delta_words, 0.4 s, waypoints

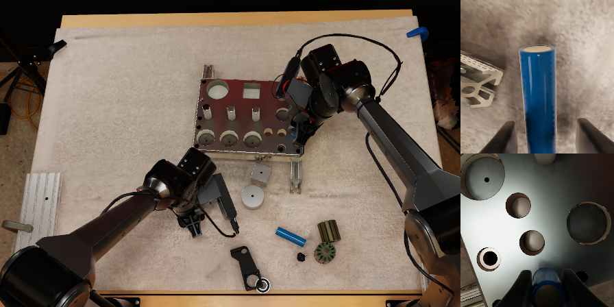R 89 891 409, -32 94 9, 39 4 92, 18. L -147 971 249, -5 100 7, 36 8 -93, 35. Camera 992, -5 93 36, 100 6 0

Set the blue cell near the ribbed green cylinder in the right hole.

R right 2 down 3 near 5 tipaway 4 tipleft 2 close 18 L right 2 down 4 away 4 tipright 1 open 1
